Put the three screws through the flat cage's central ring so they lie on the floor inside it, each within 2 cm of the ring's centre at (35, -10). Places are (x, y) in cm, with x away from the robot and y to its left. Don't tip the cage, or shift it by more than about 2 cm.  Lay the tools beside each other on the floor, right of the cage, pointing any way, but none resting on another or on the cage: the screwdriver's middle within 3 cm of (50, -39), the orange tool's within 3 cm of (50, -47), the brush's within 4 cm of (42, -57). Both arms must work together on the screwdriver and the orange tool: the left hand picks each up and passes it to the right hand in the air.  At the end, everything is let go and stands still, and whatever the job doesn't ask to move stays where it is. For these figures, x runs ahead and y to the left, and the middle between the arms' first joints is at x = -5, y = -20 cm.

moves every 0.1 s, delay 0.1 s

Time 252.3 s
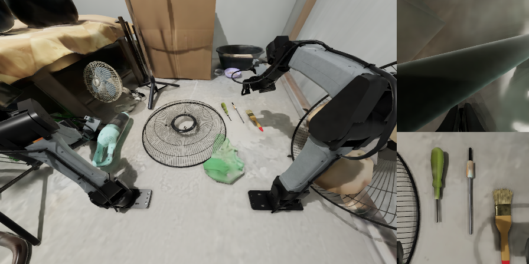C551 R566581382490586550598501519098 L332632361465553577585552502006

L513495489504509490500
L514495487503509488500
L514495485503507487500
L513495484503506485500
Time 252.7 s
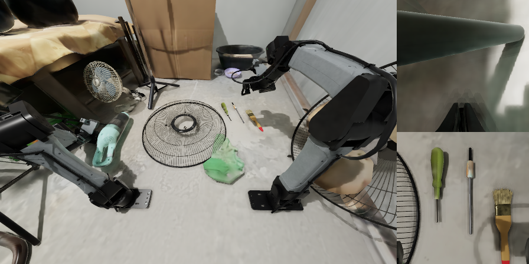C551 R566581382490586550598501519098 L334632357476554581590544497005

L512496483502504484500
L512496483502503483500
L512496484501501482500
L512497485501500482500
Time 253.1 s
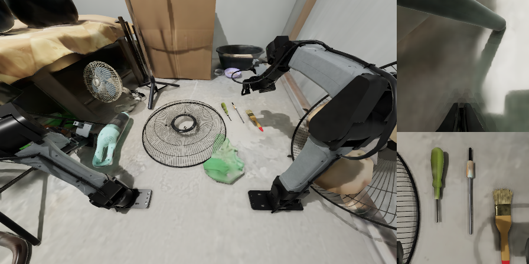C551 R566581382490586550598501519098 L336632352486555583595532495005

L510497489500500486500
L508498490500500487500
L507498491499499488500
L507498491499499488500
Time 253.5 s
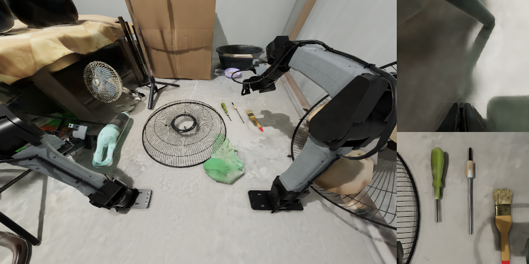C551 R566581382490586550598501519098 L338632348492555583598521495005

L507498490499498488500
L506498490499498488500
L505498492498498491500
L503499493498498492500
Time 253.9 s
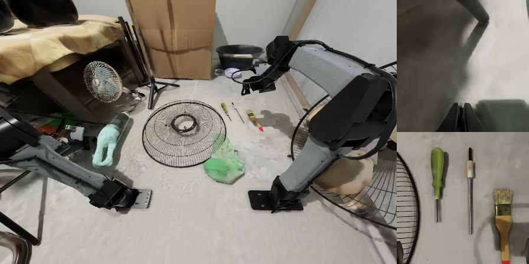C551 R566581382490586550598501519098 L339632346497555583599512496005

L502499494498498494500
L502499495498498495500
L501498496498498496500
L500499497498498497500
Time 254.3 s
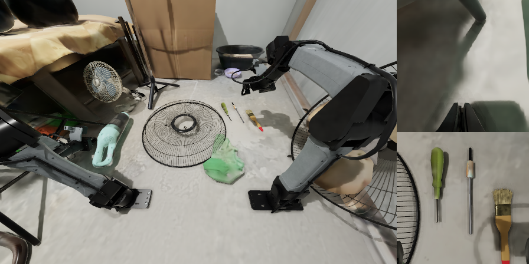C551 R566581382490586550598501519098 L339632345498555583599509496005

L500499497498498498500
L500498497498498498500
L500499497498498498500
L500499497498498498500
L500498497498498498500
L499497498498498498500
L499496498498498498500
L499496498498498498500
